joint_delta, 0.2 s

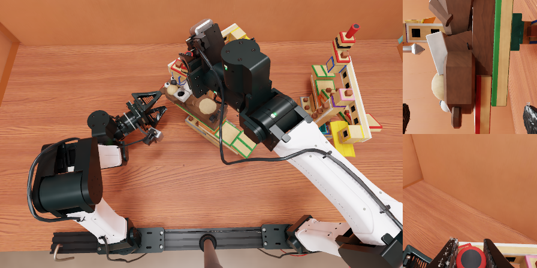R joints 37 89 87 -14 -1 0, 395 55 378, 75 60 -28, 62 -78 0, 18. L joints 8 111 35 75 62 90, 400 154 152, 58 -81 0, -1 0 -100, 95. Camera 60 34 796, 34 -1 -94, -3 -100 0

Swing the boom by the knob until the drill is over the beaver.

R503486491491498502497 L500500500500500500501
